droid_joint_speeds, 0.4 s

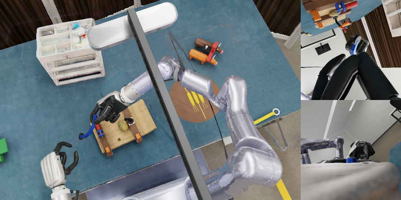R joints 64 -106 78 -63 96 59 247, 330 131 222, -45 86 26, 45 47 -76, 9, tips -11 100 105, -30 106 137, -31 74 86, -43 74 67, -58 71 57. L joints -12 -95 15 -101 81 107 0, 282 224 180, 45 -87 -21, 86 36 36, 19, tips 19 97 113, 44 110 139, 34 77 77, 47 83 63, 62 81 51. Camera -24 59 1262, 33 -12 -94, -35 -94 0

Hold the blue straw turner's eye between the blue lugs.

[-0.11, 0.01, -0.13, -0.27, -0.14, -0.10, 0.90, 1.00, 0.000, 0.000, 0.000, 0.000, 0.000, 0.000, 0.000, 0.000, 0.000, 0.000, 0.000, 0.000, 0.000, 0.000, 0.000, 0.07, 0.02, -0.07, 0.00, 0.06, -0.09, 0.02, 0.74, 0.000, 0.000, 0.000, 0.000, 0.000, 0.000, 0.000, 0.000, 0.000, 0.000, 0.000, 0.000, 0.000, 0.000, 0.000]
